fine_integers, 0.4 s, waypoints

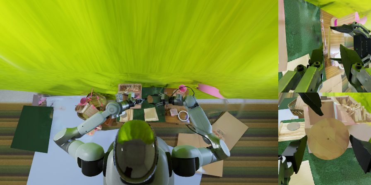R 424 -94 140, 17 92 -35, 98 -18 0, 64. L 415 -47 168, 41 -73 -54, -12 -63 76, 25. Camera 47 -11 1243, 37 1 -93, 1 -100 -1
42352,-9361,14040,-16232,-13492,-11319,6353,41464,-4655,16847,21928,894,5401,2453

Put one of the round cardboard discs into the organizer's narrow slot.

42336,-9328,14060,-16214,-13501,-11334,5992,42579,-6364,15308,21857,933,5399,1194
